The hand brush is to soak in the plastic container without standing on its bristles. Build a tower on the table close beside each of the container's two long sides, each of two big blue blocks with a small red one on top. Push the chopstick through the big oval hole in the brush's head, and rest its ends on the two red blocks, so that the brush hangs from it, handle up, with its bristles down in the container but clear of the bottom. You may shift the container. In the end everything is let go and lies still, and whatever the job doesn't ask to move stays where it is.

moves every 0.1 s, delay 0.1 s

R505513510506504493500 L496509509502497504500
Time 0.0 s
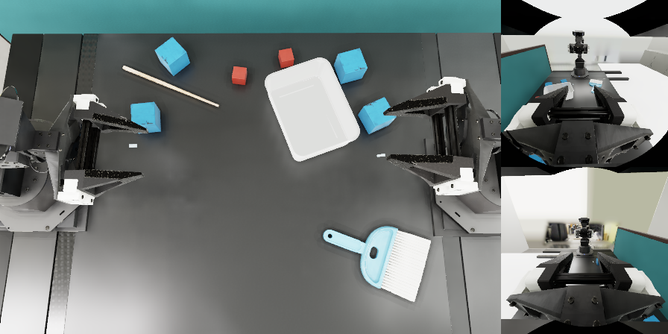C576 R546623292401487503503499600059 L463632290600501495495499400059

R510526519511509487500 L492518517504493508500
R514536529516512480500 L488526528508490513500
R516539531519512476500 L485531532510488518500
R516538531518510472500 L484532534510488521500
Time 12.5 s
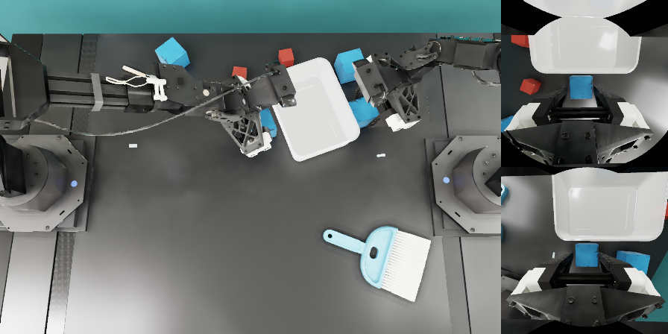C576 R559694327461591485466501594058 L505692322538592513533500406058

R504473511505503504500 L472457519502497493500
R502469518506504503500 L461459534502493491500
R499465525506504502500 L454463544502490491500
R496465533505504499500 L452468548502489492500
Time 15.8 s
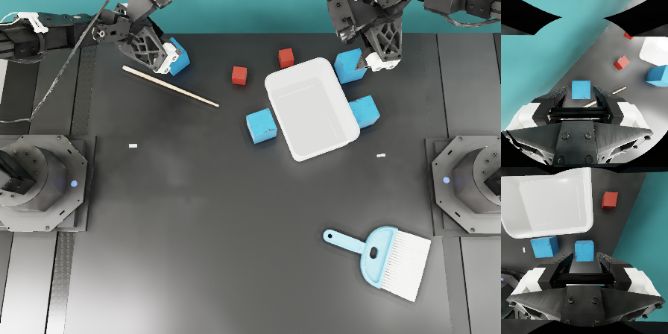C576 R554689356475597494475499597058 L459688366544582536565499424058

R502523498 L499521500
R502523498 L498521499
R502522498 L498522499
R503515498 L498514499
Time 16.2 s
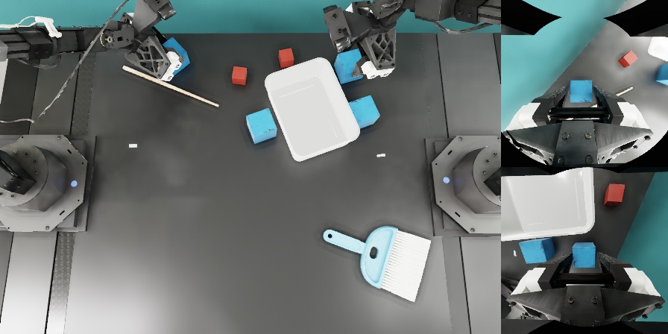C576 R554697356475597494475499597058 L459696366544582536564500423058

R503507498 L499505500
R502503497 L498502500
R502502498
R502502498
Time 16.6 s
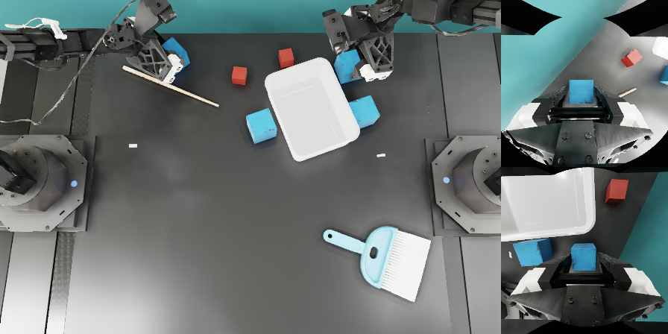C576 R554698356475597494475499597058 L458697366544582537565499424058

R502502497 L499501498
R502501498
R501501499
hold
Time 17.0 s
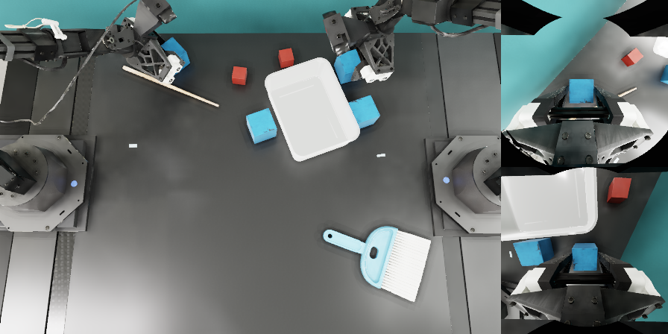C576 R554699356475597494475500597058 L458697366543583536565499424058

hold
hold
R500500499500499500476 L500499500501500500475
R501500499499500500476 L500500499500500500475
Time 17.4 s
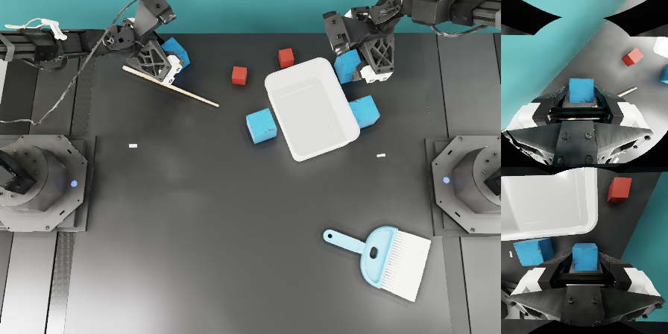C576 R554699356475597494474500597049 L458698366543583536565499424050

R500499500500500500485 L501498500500500500485
R500499501500500500485 L500499499500500500485
R500488499502500501485 L502484497502501498485
R500478498503500502490 L502471495503501496490
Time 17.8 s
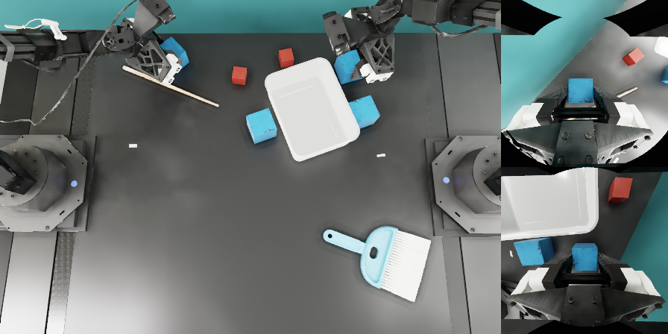C576 R554698355475597493474500597049 L457697366543583537566499425050

R500465492505500503490 L517461481504507495490
R500458487506500505490 L532459469504512494490
R502457478505500505490 L544464456502516496490
R503457471504499504490 L550467454501516497490
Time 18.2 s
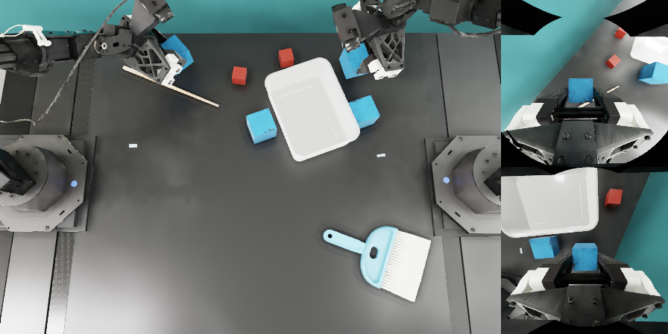C576 R556686352471596499475493597049 L465685356551579534559496419050

R505464462503498503490 L554470454501515498490
R507470456502497502490 L556472455501515499490
R507482455500495500490 L557475455502514500490
R507491456498494499490 L557479455502512502490
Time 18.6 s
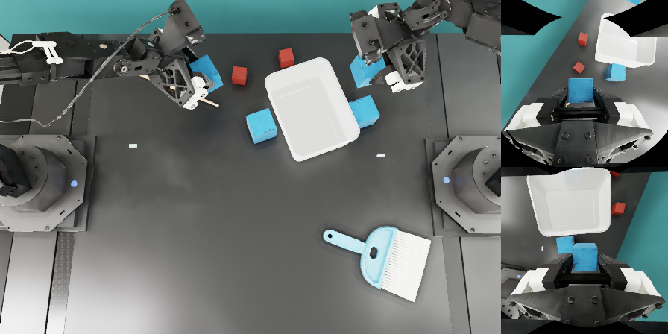C576 R558675339469595501473490596049 L484677339557579523545494411050

R504508466495495495490 L556487456503511503490
R501518476493496493490 L556493457503510503490
R498524487494498494490 L545507469503508504490
R497523493497499496490 L535518480502505505490
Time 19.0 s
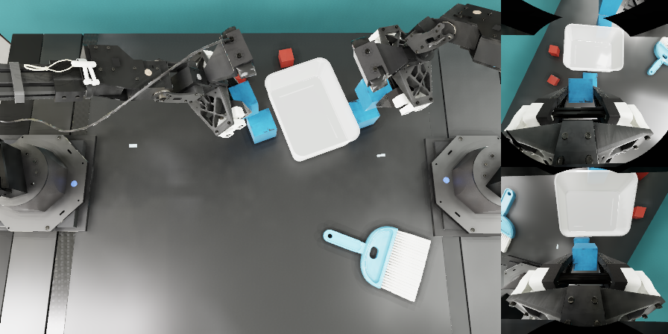C576 R559679330475596493467498594049 L501676324555582518534498406050

R496519496 L522522493501502503490
R496514497 L514519500
R497511498 L510512501
R497510497 L509508501
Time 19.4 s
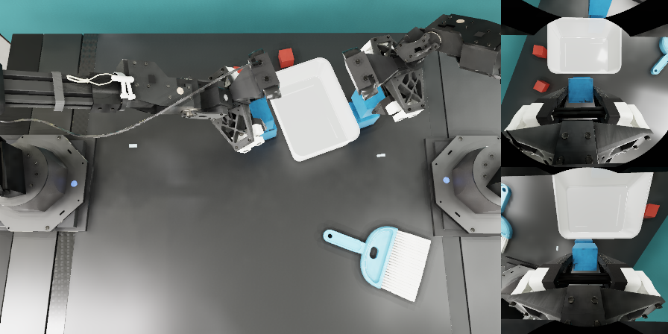C576 R559684329476597493467499595049 L505684322552584517533499406050

R497507497 L507504501
R498505497 L506500500
R499503497 L504500501
R498502497 L503499500
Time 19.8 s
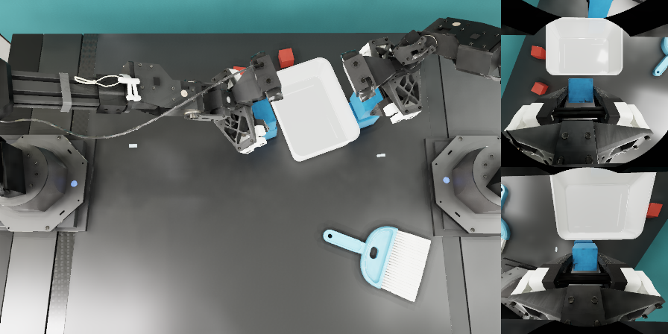C576 R558685329476597493468499595049 L506685323553583517533499405050

R498502497 L504499500
R498502497 L504499501
R499502498 L504499500
L502499500
hold
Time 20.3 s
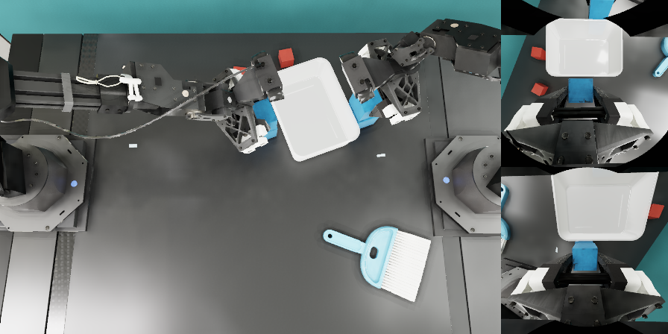C576 R558686329476597492467499594049 L507685323553583518533499405050

hold
hold
R500500500500500500514 L500499499500500500514
R500500500499500500510 L501498499500500500510
R500499500500500500508 L501498499500500499507
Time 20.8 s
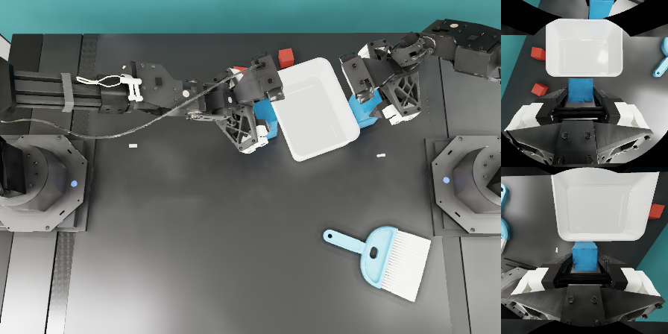C576 R558686328476597492467500594057 L507685322553583518532499405057

hold
R503490502 L498492500
R506482502 L495484500
R505470507502498502500 L493476498
